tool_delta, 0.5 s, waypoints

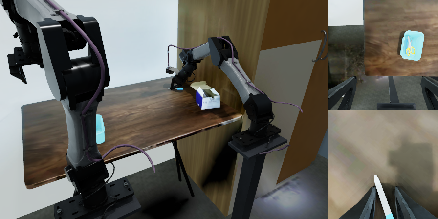R 50 535 1252, -56 80 20, 34 1 94, 26. L -356 241 641, -21 90 39, 88 0 48, 89. Camera 549, 0 48 88, 100 0 0

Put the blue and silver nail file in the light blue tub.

R486497506501495501485 L500500500
